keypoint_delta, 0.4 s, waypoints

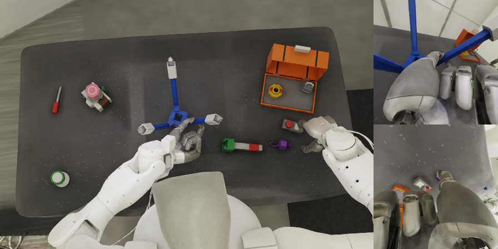R 401 1476 318, -5 99 -11, -1 -11 -99, 52, tips -53 -67 198, -50 -127 197, -23 -77 97, -4 -81 91, 15 -88 82. L 30 1437 372, 42 -8 90, 82 47 -34, 14, tips -41 86 194, -40 108 193, -21 75 100, -1 76 94, 18 83 84. Camera 1538, 0 97 24, 100 0 0

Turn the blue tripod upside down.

R500499500501501505501500496t500498500i500501500 L500505500488491505512505495t500500500i500500500
